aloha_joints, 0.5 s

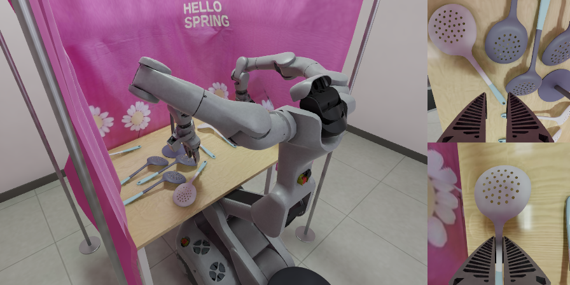R joints 12 -31 -122 -44 -38 71 36, 582 -356 54, 3 -18 -98, 1 98 -18, 14. L joints -48 44 147 -124 108 -34 19, 449 123 111, 14 -25 -96, 99 7 13, 43. Camera -391 696 897, 63 -53 -57, -64 -77 0
[-0.831, 0.766, 2.561, -2.162, 1.894, -0.588, 0.334, 0.36, 0.205, -0.538, -2.133, -0.771, -0.663, 1.232, 0.626, 0.12]

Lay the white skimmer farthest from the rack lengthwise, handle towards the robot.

[-0.831, 0.766, 2.561, -2.162, 1.894, -0.588, 0.334, 0.37, 0.229, -0.526, -2.142, -0.736, -0.571, 1.261, 0.692, 0.00]
